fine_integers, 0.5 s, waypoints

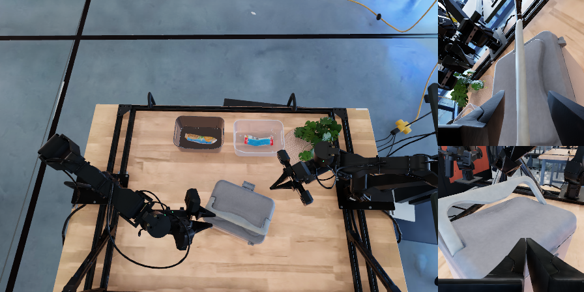R -28 -125 202, -40 89 -22, 91 41 1, 0. L -135 73 222, 7 -91 -40, -66 26 -70, 34. Camera -253 37 1066, 39 2 -92, 2 -100 -1
-2786,-12474,20172,-10052,-15705,-8159,0,-13456,7285,22172,8915,-22116,14799,3422

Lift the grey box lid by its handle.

-2822,-12515,20269,-10011,-15641,-8167,0,-12380,6033,20904,8973,-22075,14883,3396
